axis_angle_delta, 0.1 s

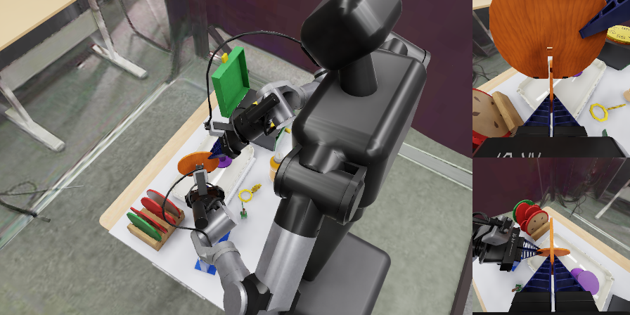R 356 84 212, 53 54 -66, 71 -71 -1, 6. L 353 142 107, 59 -60 -54, -71 -70 0, 6. Camera -57 585 1182, 29 -47 -84, -85 -53 0

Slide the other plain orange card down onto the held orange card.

right position: -0.2 -0.1 -2.9; rotation: -0.82 0.56 0.09 0.4; gripper: 0.0
left gripper: 0.0
